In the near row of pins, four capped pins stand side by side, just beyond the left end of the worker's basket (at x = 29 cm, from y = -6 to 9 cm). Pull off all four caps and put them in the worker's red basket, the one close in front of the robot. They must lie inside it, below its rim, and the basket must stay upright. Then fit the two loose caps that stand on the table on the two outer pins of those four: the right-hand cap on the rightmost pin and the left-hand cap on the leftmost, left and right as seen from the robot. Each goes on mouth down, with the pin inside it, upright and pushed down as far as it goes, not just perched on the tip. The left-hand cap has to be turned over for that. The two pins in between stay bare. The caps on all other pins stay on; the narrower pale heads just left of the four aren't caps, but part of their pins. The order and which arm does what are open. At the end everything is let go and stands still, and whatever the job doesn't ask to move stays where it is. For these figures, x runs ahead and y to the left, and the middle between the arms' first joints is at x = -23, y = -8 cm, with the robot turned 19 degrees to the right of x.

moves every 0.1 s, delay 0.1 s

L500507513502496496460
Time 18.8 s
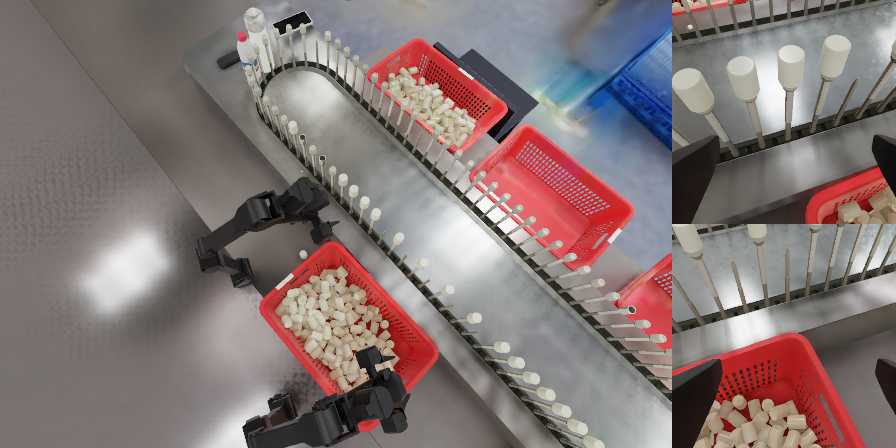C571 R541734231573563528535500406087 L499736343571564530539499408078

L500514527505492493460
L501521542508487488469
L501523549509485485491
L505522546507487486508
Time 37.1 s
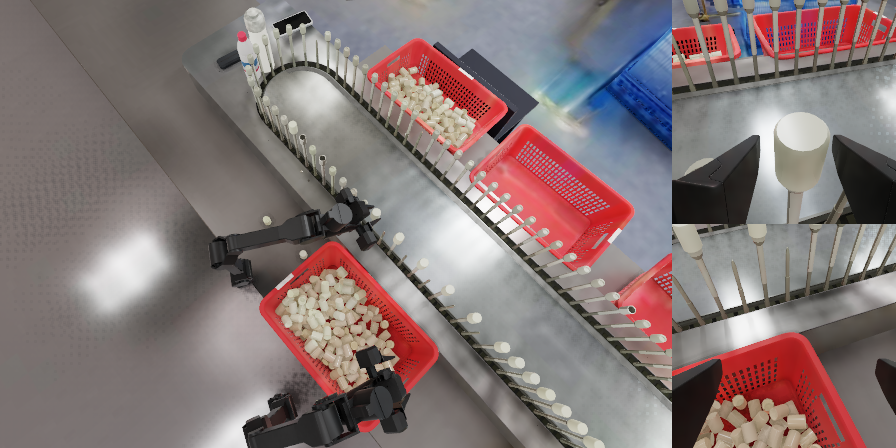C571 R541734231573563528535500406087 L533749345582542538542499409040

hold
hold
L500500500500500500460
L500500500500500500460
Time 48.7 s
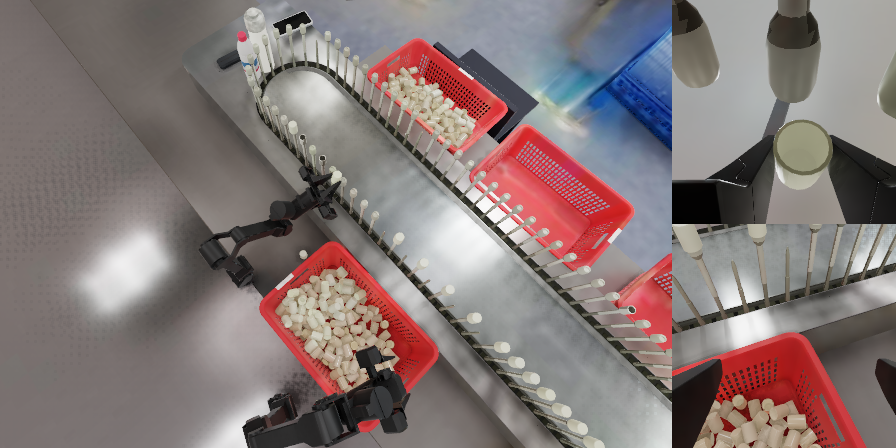C571 R541734231573563528535500406087 L505742371578451539455499589023

L514500505
L509502504
L505503503
L502505502
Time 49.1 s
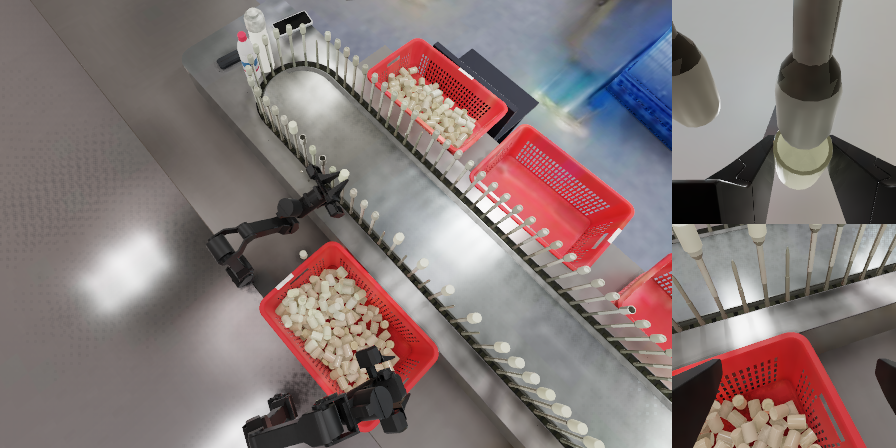C571 R541734231573563528535500406087 L509742373578451539455499589023

L501506500
L500509499
L499511500
L499511500
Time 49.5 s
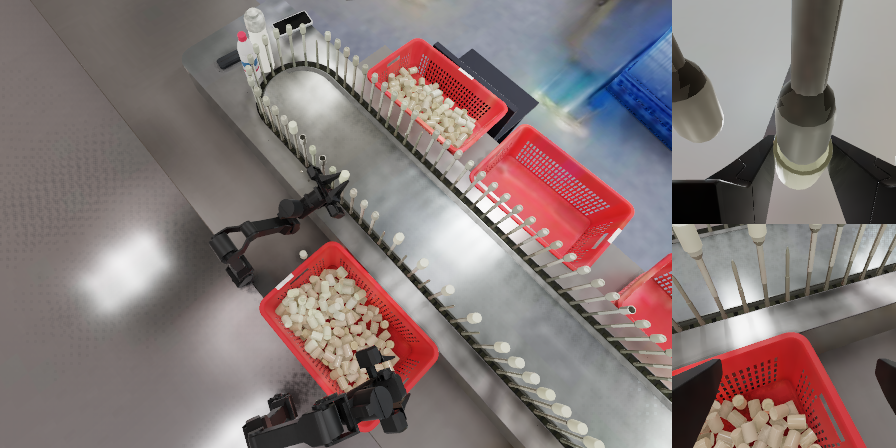C571 R541734231573563528535500406087 L509746373578451539455499589023

L499512500
L500510500
L500507500
L500503500
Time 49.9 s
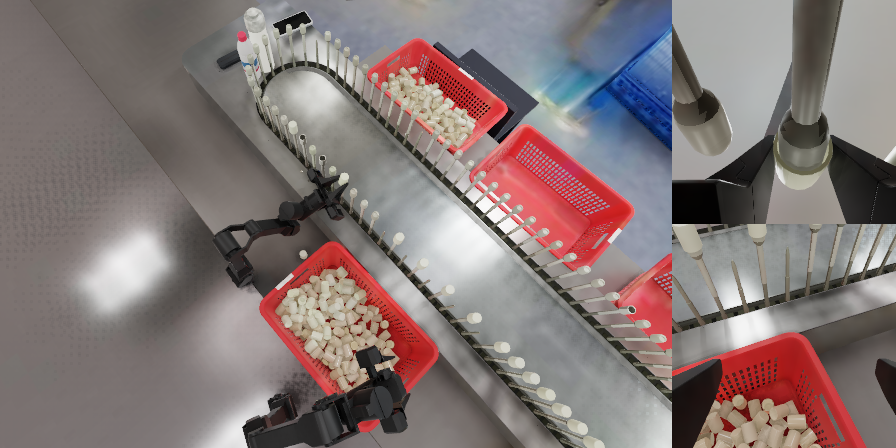C571 R541734231573563528535500406087 L509749372578450538455499589023

L500503500
L500503500
L500503500
L500503500
L500503500
L500502500
L500502500
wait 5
L500501500499500500518
L500501500499500500518
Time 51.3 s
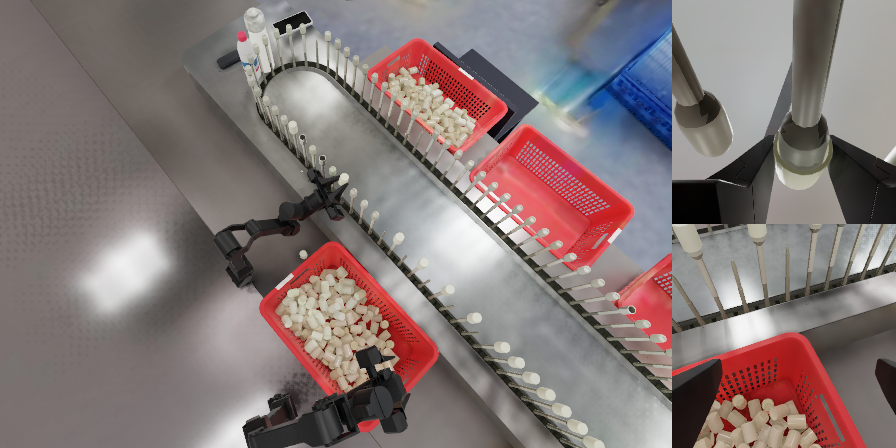C571 R541734231573563528535500406087 L509749372578450539455499589023

L500502500500500500517
hold
hold
hold
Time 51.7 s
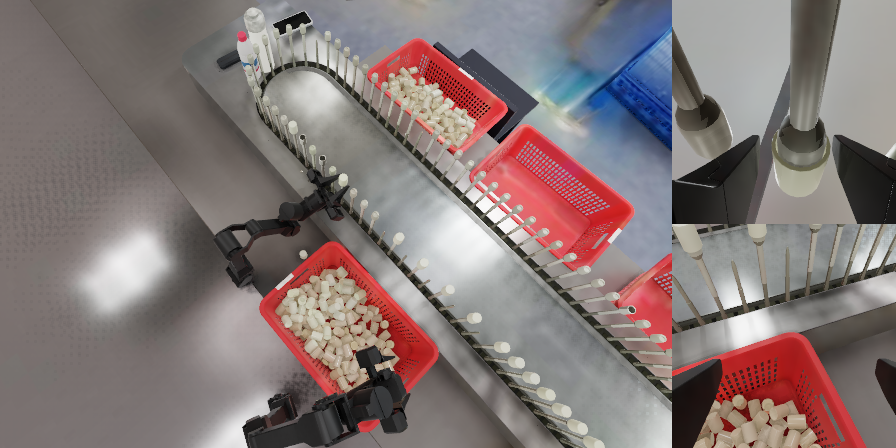C571 R541734231573563528535500406087 L509750373578450539455499589040

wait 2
L488500494
L477501488
L469508483489504499500
L468516482478508497500
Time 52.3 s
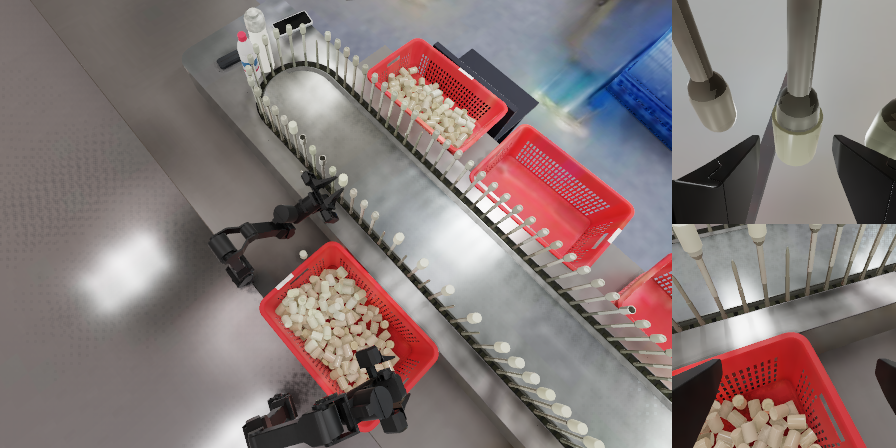C571 R541734231573563528535500406087 L501750369578452540456502590040

L472527484465512495500
L477531487458513493500
L480534488455511492540
L481535488455510492540
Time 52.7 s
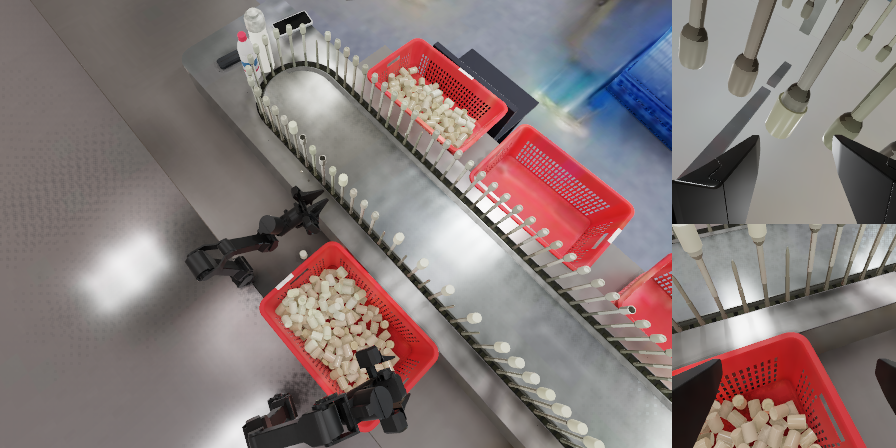C571 R541734231573563528535500406087 L491761363581470549472554579054

L482537488455508492532
L482538489454507492510
L483539488454504492500
L483539488454503492500
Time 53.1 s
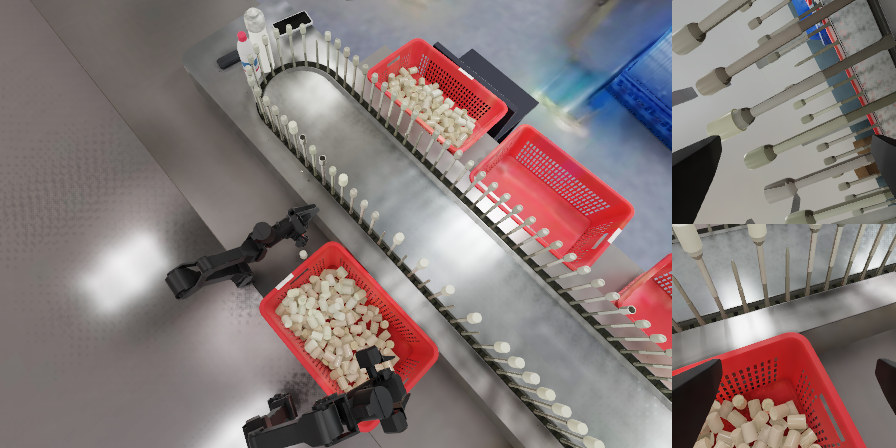C571 R541734231573563528535500406087 L484776358584495555485593533083

L483540487454501492500
L483540487454499493500
L484541485453497493500
L483541485453495494500
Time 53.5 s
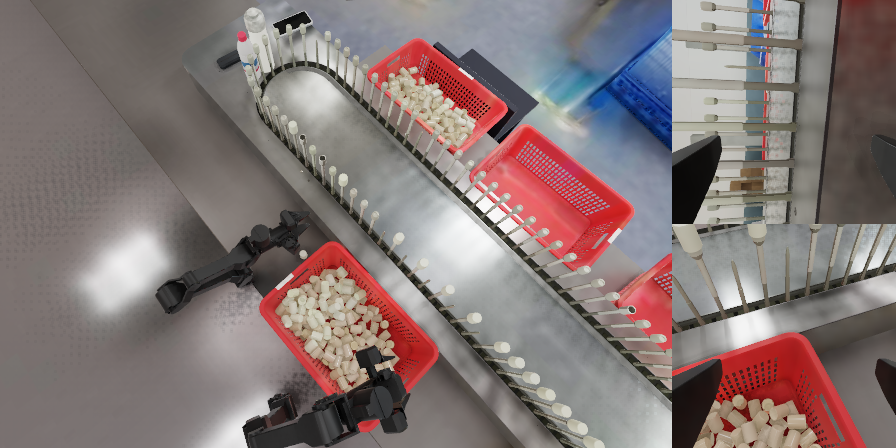C571 R541734231573563528535500406087 L477792352583522552494595469083

L483540483454493494500
L483539483455491494500
L484539482455489495500
L484538482455487495500
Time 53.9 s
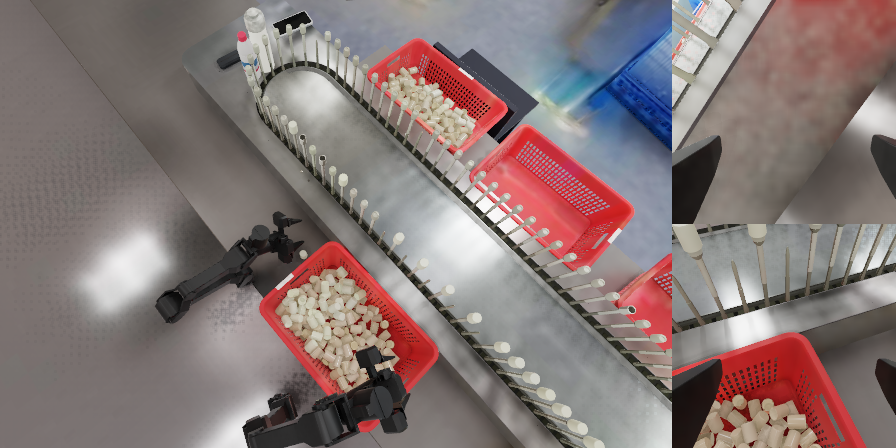C571 R541734231573563528535500406087 L469808345579546541508558419083

L485535481458486496500
L486531483461485497500
L490523486471488498500
L494516490479490498500
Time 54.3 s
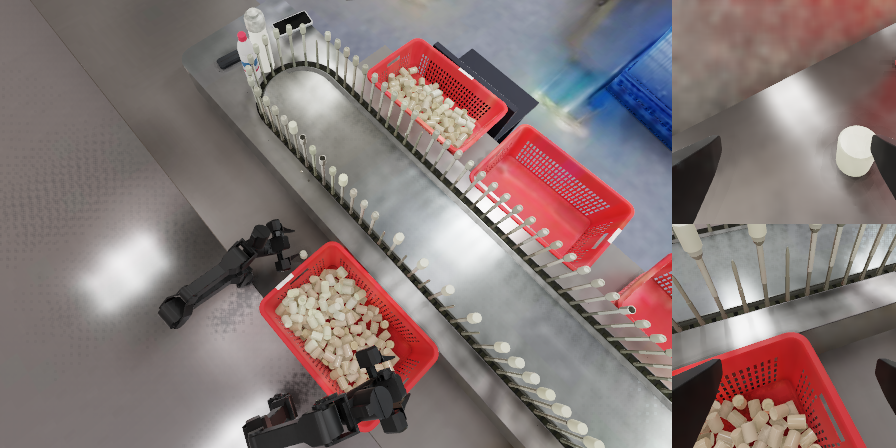C571 R541734231573563528535500406087 L464820338574561528529509405083

L497508495490495499500
L499502498497498500500
hold
hold
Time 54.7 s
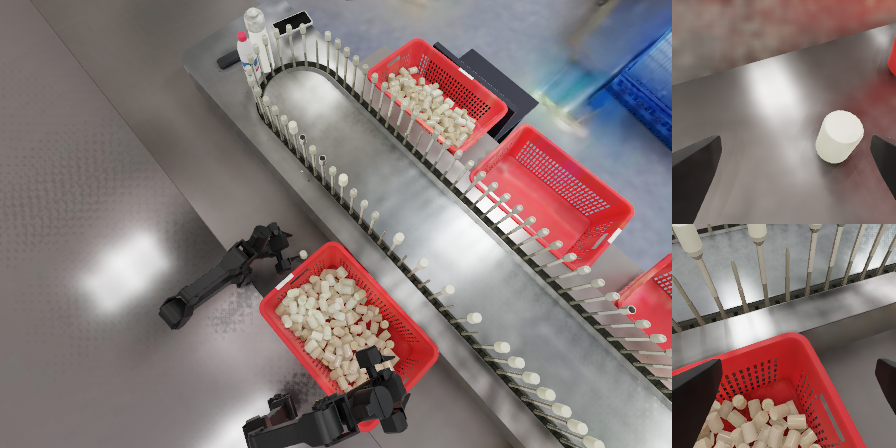C571 R541734231573563528535500406087 L463822337573563526533501406083

hold
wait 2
L503505496502506501500
L506509490505512501500
L509511489504513501500
